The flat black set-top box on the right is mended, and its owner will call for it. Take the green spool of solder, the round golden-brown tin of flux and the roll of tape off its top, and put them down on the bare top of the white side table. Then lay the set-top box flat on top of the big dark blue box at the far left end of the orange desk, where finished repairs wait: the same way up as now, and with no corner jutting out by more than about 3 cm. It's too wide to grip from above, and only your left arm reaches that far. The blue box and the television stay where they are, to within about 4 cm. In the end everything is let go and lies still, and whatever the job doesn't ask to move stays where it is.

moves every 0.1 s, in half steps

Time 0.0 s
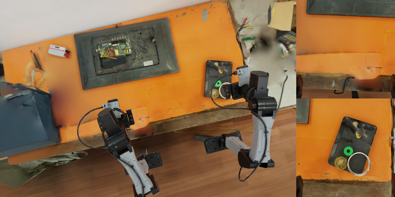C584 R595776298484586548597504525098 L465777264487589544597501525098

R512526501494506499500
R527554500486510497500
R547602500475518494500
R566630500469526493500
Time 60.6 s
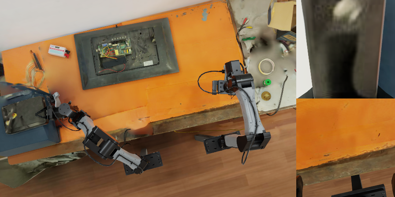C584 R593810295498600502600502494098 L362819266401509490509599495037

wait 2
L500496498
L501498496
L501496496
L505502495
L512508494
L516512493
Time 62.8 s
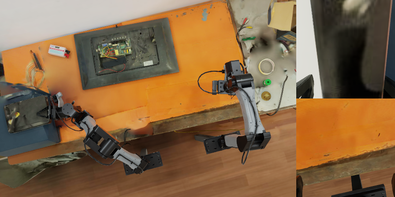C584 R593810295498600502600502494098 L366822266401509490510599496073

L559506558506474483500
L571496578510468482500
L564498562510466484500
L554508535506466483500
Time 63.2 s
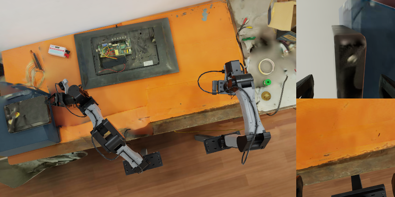C584 R593810295498600502600502494098 L376820283403517483517599502073

L538524506502470484500
L525532489497472487500
L514532485494480490500
L509532488494486492500
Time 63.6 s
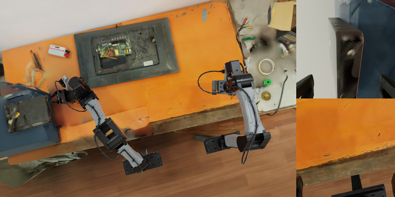C584 R593810295498600502600502494098 L379819283406521474521598506073

L504532493493490494500
L503526497495494497500
L500522500497494497500
L500520500497496497500
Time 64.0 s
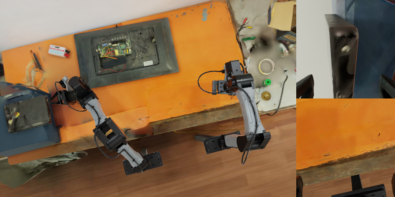C584 R593810295498600502600502494098 L380821282407522472522597506073

L500518502
L502512500
hold
hold
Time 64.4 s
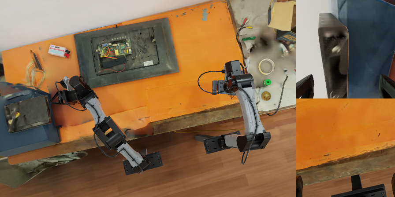C584 R593810295498600502600502494098 L380823282408523470523597504073

L500496502
L500496502
hold
hold
hold
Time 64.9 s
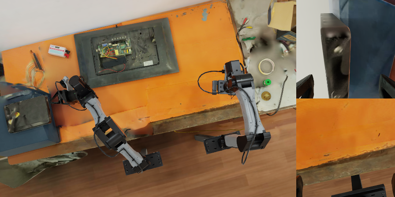C584 R593810295498600502600502494098 L380823282407523470523597504073

L495498493500498502460
L489494485499494504460
L484492478499492504460
L481490473499492504473
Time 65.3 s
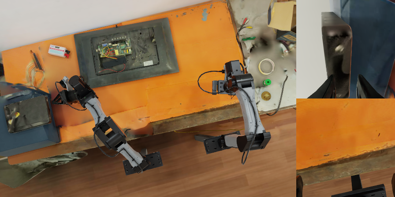C584 R593810295498600502600502494098 L380823281408522469522597504018

L478488470499492506482
L473488465499490506500
L463488463499494504500
L457492466
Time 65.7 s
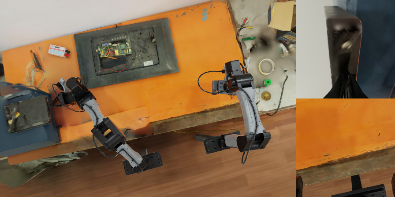C584 R593810295498600502600502494098 L377821277409520465520598505006

L442494466500506498500
L429498470501516496500
L420500474501524494500
L414500472501530494500
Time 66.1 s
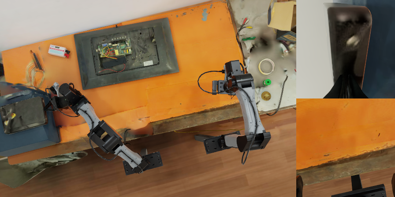C584 R593810295498600502600502494098 L368820272408522469522597504006

L414500472501534494500
L417502477501538494500
L429500486503538495500
L442500493503536497500
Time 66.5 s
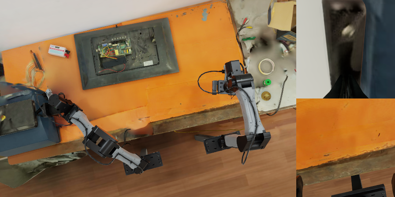C584 R593810295498600502600502494098 L357821266406527480527596502006

L463498502502528498500
L478496507502520500500
L487494511502514502500
L490494508502512502500
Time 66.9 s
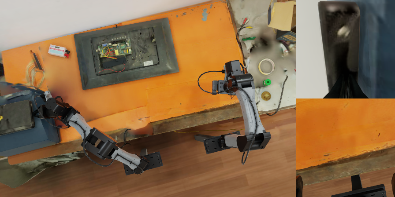C584 R593810295498600502600502494098 L354822266405528487529596501006

L491492504501508504500
L491492502501508504500
L492494500502506502500
L495496497
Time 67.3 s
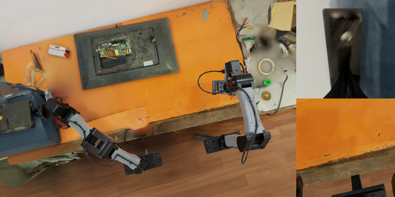C584 R593810295498600502600502494098 L353821268404527490528596500006

L497500495
L499500496
L501502496
L501502496
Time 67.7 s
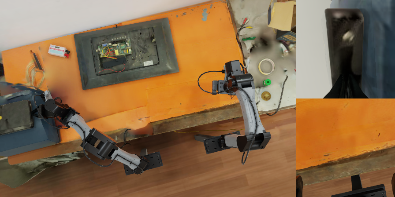C584 R593810295498600502600502494098 L353821267404527491527596500006

L501502496
L501502496
L501504496
L501504496
L500504498
L500502498
hold
L526486502
L551470503
L587434507
L608380514505498507500
